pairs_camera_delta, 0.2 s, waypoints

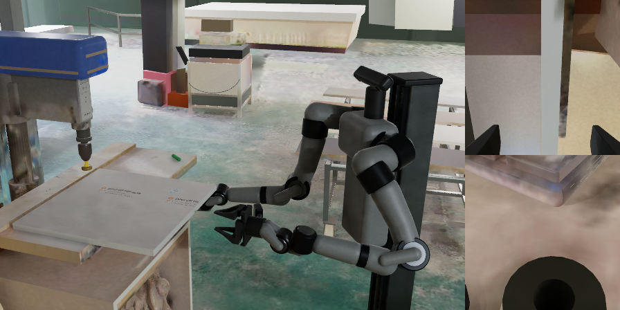R -276 232 1972, -91 40 -11, -25 -33 91, 83. L -40 186 1537, -94 -11 33, 0 94 34, 49. Base. Camera 718, 0 -94 -34

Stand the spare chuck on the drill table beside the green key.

R: position x=+0 y=-1 z=+1 rotation rx=+0.2 ry=+0.0 rz=+0.0 grip=+1 | L: position x=+0 y=+0 z=+0 grip=+1 | base forward=+0 left=+0 turn_left=+0.0
